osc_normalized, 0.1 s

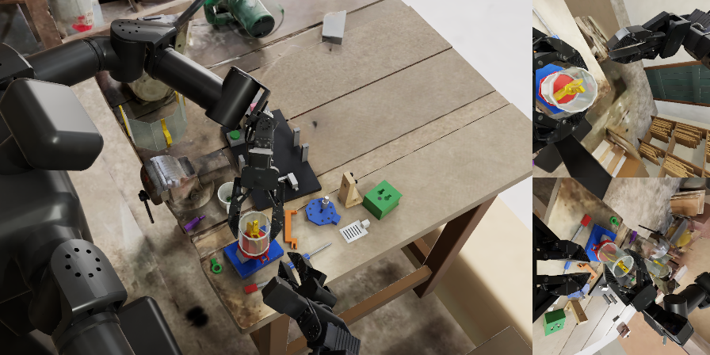R 390 -243 140, 20 84 -51, 83 14 55, 19. L 357 -146 117, -47 -62 -63, -81 59 3, 68. Camera 103 -640 1211, 27 47 -84, 87 -49 0

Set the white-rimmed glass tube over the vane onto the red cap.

[0.000, 0.000, 0.000, 0.000, 0.000, 0.000, 0.62, -0.001, -0.002, -0.009, 0.009, 0.005, -0.002, 0.46]
